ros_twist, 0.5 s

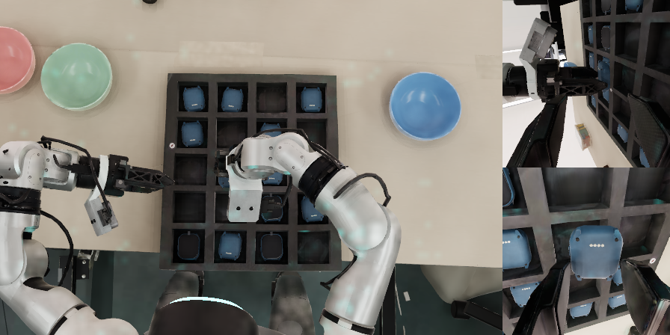R 299 8 90, 7 26 -96, -5 96 26, 37. L 259 114 142, 0 -90 -43, 4 43 -90, 48. Camera 102 -36 987, 22 1 -97, 6 -100 0

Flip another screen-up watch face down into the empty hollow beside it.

right_twist: {linear: {x: 0.014, y: 0.007, z: -0.026}, angular: {x: -0.29, y: 0.02, z: 0.03}}
right_gripper: {position: 0.025}
left_twist: {linear: {x: -0.001, y: 0.006, z: -0.001}, angular: {x: 0.02, y: 0.01, z: -0.02}}
left_gripper: {position: 0.048}
